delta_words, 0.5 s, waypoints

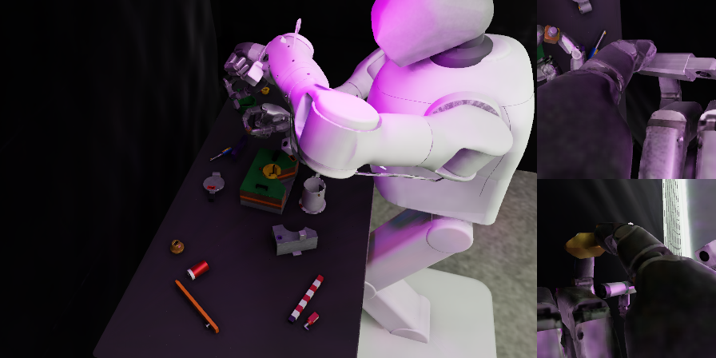R -55 750 903, -59 -12 -80, 79 13 -61, 12, tips -45 -84 197, -44 -102 196, -28 -77 98, -6 -78 91, 12 -85 82. L -101 640 915, -68 71 -16, -46 -25 85, 11, tips -43 87 192, -44 107 193, -26 79 99, -6 81 93, 13 87 83. Camera 994, 0 72 69, 100 0 0

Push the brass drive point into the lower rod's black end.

R left 16 up 10 away 16 tipnear 11 cw 7 close 12t500500500i500500500 L right 0 tipaway 0 close 11t500500500i500499500
